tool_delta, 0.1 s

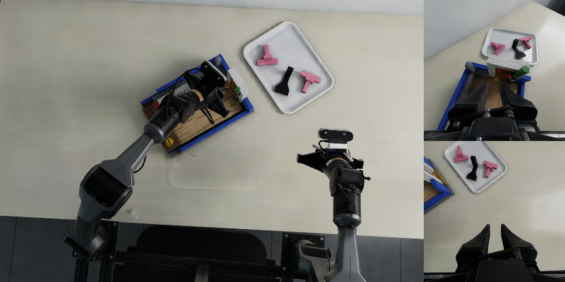R 303 1159 133, 3 92 39, 100 1 -9, 25. L 20 1194 324, 48 76 45, 70 -1 -72, 29. Camera 1315, 0 99 14, 100 0 0

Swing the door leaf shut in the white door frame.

R500500500500500500501 L504479464503498495501
